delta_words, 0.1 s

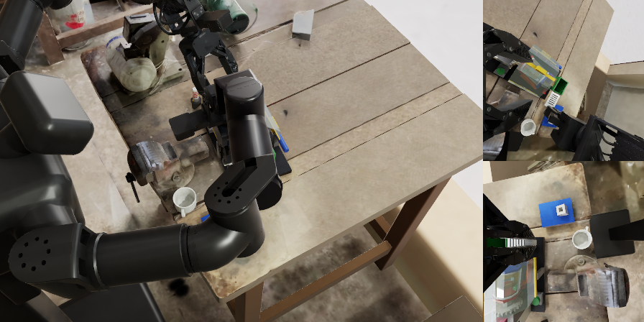R -33 1055 699, -1 100 3, -38 -3 93, 12. L -38 961 837, 42 83 -36, -60 -3 -80, 76. Camera 1211, 0 84 55, 100 0 0

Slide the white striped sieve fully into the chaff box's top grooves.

R right 2 away 1 tipnear 1 cw 1 tipright 1 close 12 L right 0 open 1
